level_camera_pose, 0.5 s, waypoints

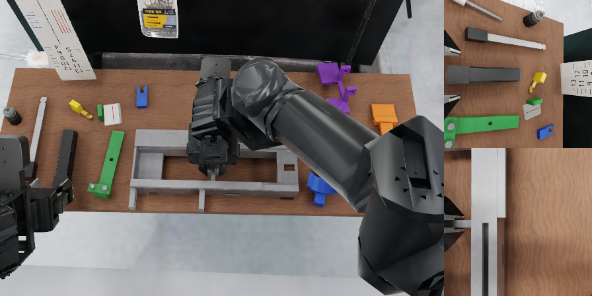R -16 806 339, -1 100 0, 100 1 -2, 8. L -294 787 292, 1 77 64, 100 0 -1, 45. Camera 936, 0 91 42, 100 0 0
R496701335499600500600501498008 L426697323501577564600500499045

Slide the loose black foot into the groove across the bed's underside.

R496702335499600500600501498000 L427707329501577564600500499044
